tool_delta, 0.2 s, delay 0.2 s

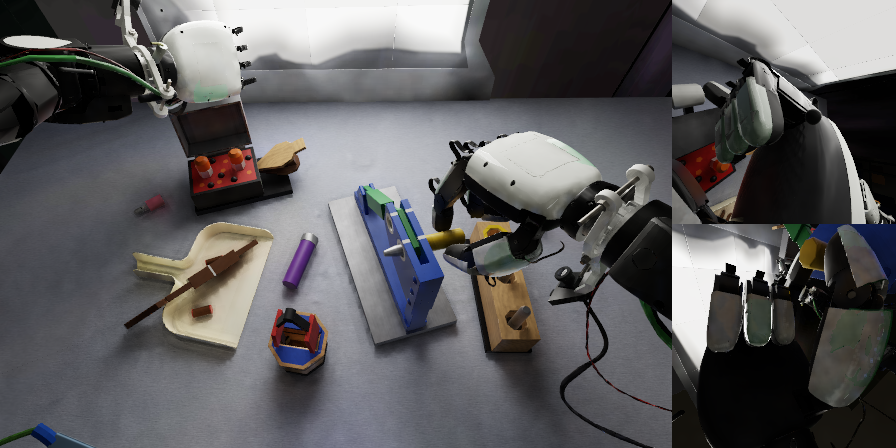R 104 370 233, -86 50 -12, 25 22 -94, 16, tips 47 92 68, 47 51 70, 23 73 8, 36 71 -7, 49 71 -22. L -220 374 521, -19 88 43, 92 0 40, 29, tips 28 -101 76, 28 -44 79, 18 -73 13, 35 -70 1, 50 -70 -13. Camera 500, -3 82 57, 100 4 0

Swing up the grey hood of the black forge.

R500500500500500500484t500501500i500499500 L499500500499500501512t500497501i500502501
